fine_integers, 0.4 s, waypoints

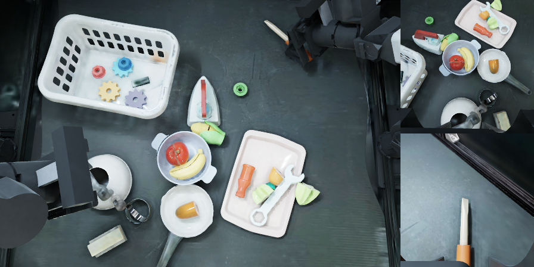R 259 -256 15, 49 49 -72, 71 -71 0, 64. L -85 183 200, 14 -56 -82, -97 -22 -1, 45. Camera -118 -10 718, 21 0 -98, -2 -100 -1
25929,-25625,1477,-24677,-10249,-10005,6429,-8470,18314,20020,21005,-16772,6723,4538

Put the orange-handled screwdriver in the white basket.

25929,-25625,1477,-24677,-10249,-10005,1106,-8471,18312,20011,21021,-16777,6723,4528
